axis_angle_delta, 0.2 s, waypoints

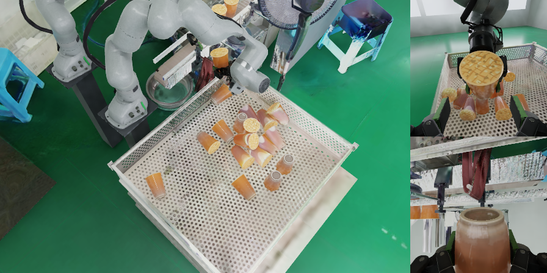R 399 -459 148, 21 86 -47, -97 24 0, 69. L 426 -370 210, -23 -96 -16, -97 23 -2, 88. Camera -459 -1096 1399, 36 30 -88, 65 -76 0

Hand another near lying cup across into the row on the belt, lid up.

right position: -0.1 0.4 0.7; rotation: 0.15 0.96 -0.25 0.3; gripper: 2.8
left position: -0.4 0.1 -1.0; rotation: 0.74 0.59 -0.32 1.7
